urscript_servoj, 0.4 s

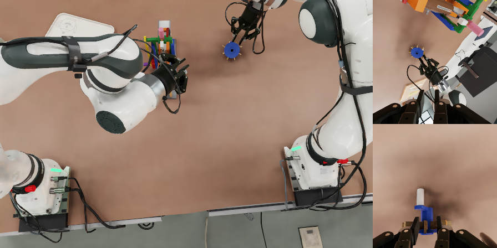R joints 31 31 -18 -112 40 124 8, 525 -311 63, -24 34 -91, -40 -89 -22, 30. L joints -64 -7 -9 -135 94 149 106, 252 -50 344, 70 -51 -50, 71 41 57, 19. Camera -210 -24 1088, 33 -2 -94, -9 -100 -1
servoj([0.5375, 0.5376, -0.3205, -1.9558, 0.7030, 2.1666, 0.1338]) # right
rq_move(170) # right
servoj([-1.1095, -0.1212, -0.1511, -2.3560, 1.6391, 2.6092, 1.8539]) # left
rq_move(200) # left

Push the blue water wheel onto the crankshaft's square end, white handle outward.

servoj([0.5357, 0.5339, -0.3076, -1.9798, 0.7395, 2.2131, 0.1095]) # right
rq_move(172) # right
